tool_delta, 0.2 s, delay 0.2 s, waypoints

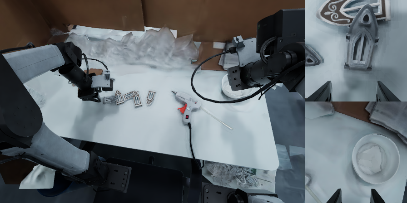R 241 388 266, 10 86 50, 97 -19 13, 31. L -284 510 296, 11 99 1, 14 -1 -99, 48. Camera 556, -8 89 45, 100 9 0

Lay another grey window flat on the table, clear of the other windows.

R500500500500500499501 L517509500499505513501
